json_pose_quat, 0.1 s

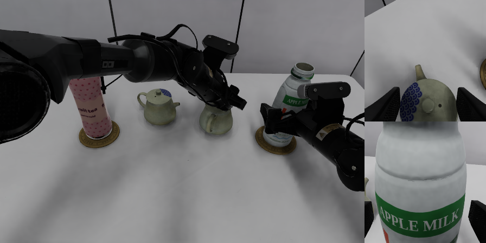R 445 -231 102, 95 16 -27, 16 -99 -1, 98. L 492 -91 92, 53 -45 -71, -65 -76 -1, 56. Camera 27 4 442, 73 -1 -68, 0 -100 2
{"right": {"position": [0.445, -0.231, 0.102], "rotation": [0.052, -0.795, -0.064, -0.600], "gripper": 0.098}, "left": {"position": [0.492, -0.091, 0.092], "rotation": [0.129, 0.868, -0.322, 0.356], "gripper": 0.056}}

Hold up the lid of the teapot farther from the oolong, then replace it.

{"right": {"position": [0.444, -0.232, 0.098], "rotation": [0.054, -0.801, -0.062, -0.593], "gripper": 0.099}, "left": {"gripper": 0.070}}
